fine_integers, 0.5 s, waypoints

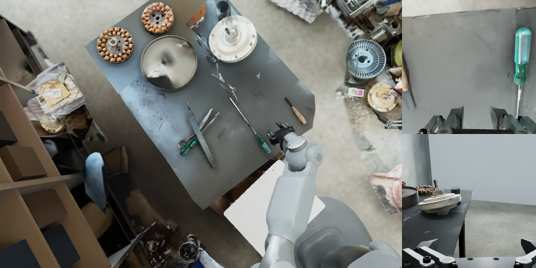R 540 -333 202, 93 24 -27, 25 -97 1, 101. L 651 5 72, 41 -12 -91, 0 99 -13, 34. Camera 684 300 1266, 7 -4 -100, -51 -86 0
54001,-33284,20188,-23708,-3118,-17968,10100,65065,543,7235,-314,27194,-1733,3405

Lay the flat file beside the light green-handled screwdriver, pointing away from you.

54001,-33284,20187,-23709,-3118,-17968,10100,68830,19486,7536,1566,25535,1566,3552
